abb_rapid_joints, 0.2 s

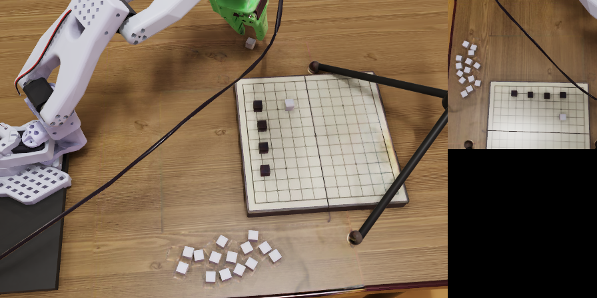R joints -33 49 -51 77 -61, 263 167 34, 21 14 -97, -85 51 -10, 22. Camera 190 -262 526, 4 45 -89, 100 -8 0
MoveAbsJ [-33.3,49.4,-51.1,76.6,-61.0], vmax, fine, tool0;
g_MoveTo 21.9;

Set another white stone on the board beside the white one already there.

MoveAbsJ [-33.4,48.7,-47.3,73.6,-60.9], vmax, fine, tool0;
g_MoveTo 23.1;
